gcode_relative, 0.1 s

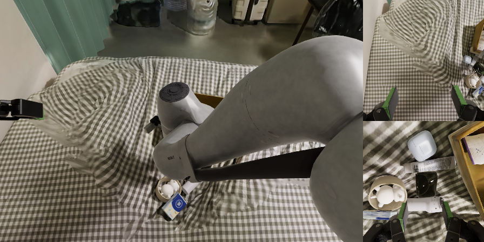R 395 -11 81, -3 -5 -100, 73 -68 1, 61. L 351 324 426, 50 0 -87, 1 -100 0, 88. Camera 53 3 834, 55 -2 -83, -4 -100 0

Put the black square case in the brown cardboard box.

T1 G91 G1 X-0.2 Y-1.5 Z-14.1 A0.0 B0.0 C0.0 S60.1
